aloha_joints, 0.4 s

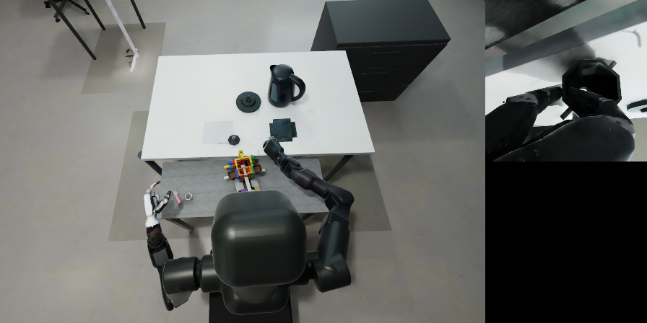R joints -48 -35 58 10 -76 1 16, 576 -138 34, 64 -29 -71, 45 89 4, 1, tips 0 105 163, -1 133 177, -10 98 117, -31 99 119, -48 100 120. L joints 13 20 25 -17 -12 -8 -5, 330 376 161, 71 -70 2, 63 65 42, 52, tips -7 103 160, -6 177 167, 8 110 110, 33 113 109, 41 114 111. Camera 40 24 1092, 40 1 -92, -2 -100 -2
[0.219, 0.351, 0.442, -0.300, -0.207, -0.136, -0.095, 0.58, -0.007, 0.103, 0.160, -0.006, 0.177, 0.167, 0.008, 0.110, 0.110, 0.033, 0.113, 0.109, 0.041, 0.114, 0.111, -0.837, -0.609, 1.010, 0.167, -1.332, 0.012, 0.278, 0.02, 0.000, 0.105, 0.163, -0.001, 0.133, 0.177, -0.010, 0.098, 0.117, -0.031, 0.099, 0.119, -0.048, 0.100, 0.120]

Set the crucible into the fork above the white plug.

[0.219, 0.351, 0.442, -0.300, -0.207, -0.136, -0.095, 0.56, -0.007, 0.103, 0.160, -0.006, 0.178, 0.167, 0.008, 0.110, 0.110, 0.033, 0.113, 0.109, 0.041, 0.114, 0.111, -0.858, -0.632, 0.997, 0.109, -1.309, 0.006, 0.338, 0.00, 0.000, 0.105, 0.163, -0.001, 0.133, 0.177, -0.010, 0.098, 0.117, -0.031, 0.099, 0.119, -0.048, 0.100, 0.120]
